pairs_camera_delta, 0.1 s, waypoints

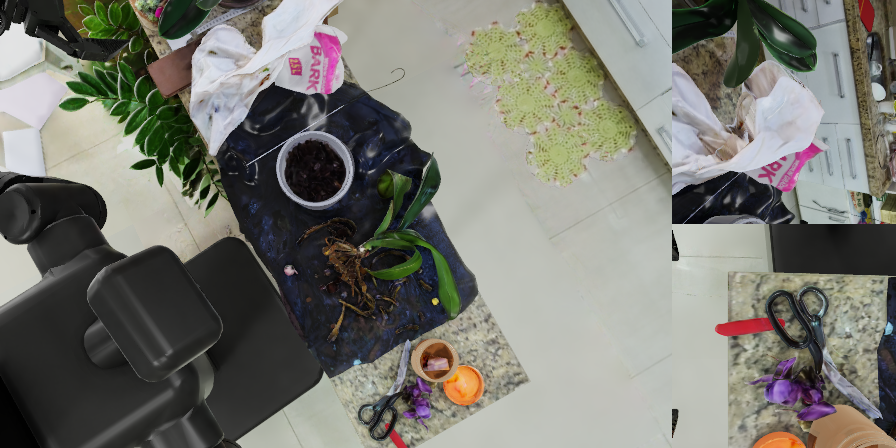R 148 446 1025, -7 -8 99, 88 -47 3, 95. L -328 -339 964, 79 -10 61, 22 97 -13, 95. Camera 1198, 0 -15 -99

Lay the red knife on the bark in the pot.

R: position x=-9 y=-12 z=+13 rotation rx=-0.6 ry=-4.2 rz=-6.7
